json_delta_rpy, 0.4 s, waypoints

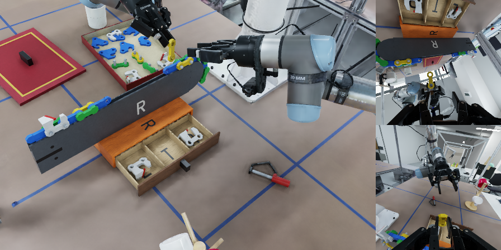R 411 -5 319, -9 86 -50, 97 20 16, 23. L 404 100 349, 41 -86 -31, 90 32 31, 55. Camera 936 621 904, -47 -46 -75, -75 66 7

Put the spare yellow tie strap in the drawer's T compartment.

{"right": {"position": {"x": 17.0, "y": 35.8, "z": 29.2}, "rotation": {"roll": 11.5, "pitch": -6.0, "yaw": 9.0}, "grip": 0.00}, "left": {"position": {"x": 0.2, "y": 0.1, "z": 0.5}, "rotation": {"roll": 0.2, "pitch": 0.9, "yaw": 0.1}}}
